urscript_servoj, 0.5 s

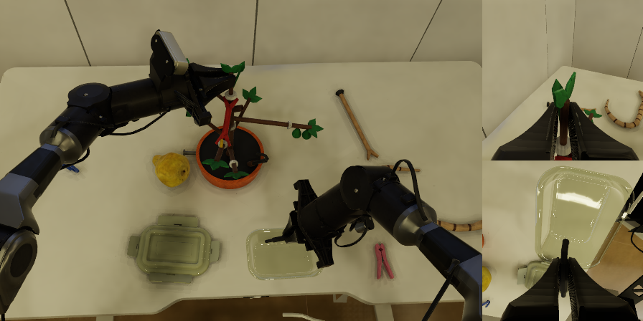R joints 24 96 -62 23 54 84, 278 -108 115, 2 37 -93, -97 -23 -12, 7. L joints -16 114 -91 85 -48 -74, 487 13 283, 44 -88 -17, -89 -45 2, 9. Camera -2 0 855, 50 -2 -86, 1 -100 3
servoj([0.4172, 1.6757, -1.0905, 0.4059, 0.9380, 1.4648]) # right
rq_move(236) # right
servoj([-0.2722, 1.9884, -1.5944, 1.4873, -0.8314, -1.2967]) # left
rq_move(231) # left

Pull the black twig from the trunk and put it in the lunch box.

servoj([0.4326, 1.7220, -1.1379, 0.3740, 1.0647, 1.5505]) # right
rq_move(253) # right
rq_move(248) # left
